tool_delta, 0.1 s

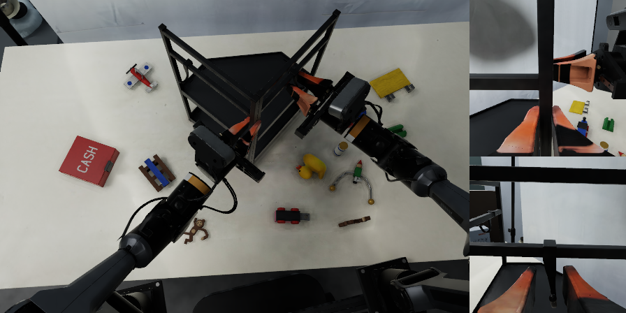R 117 576 341, -75 0 66, 66 0 75, 27. L 30 589 259, 66 0 75, 75 0 -66, 10. Camera 874, -1 95 31, 100 1 0

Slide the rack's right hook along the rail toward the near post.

R501494500500500500499 L500500500500500500492
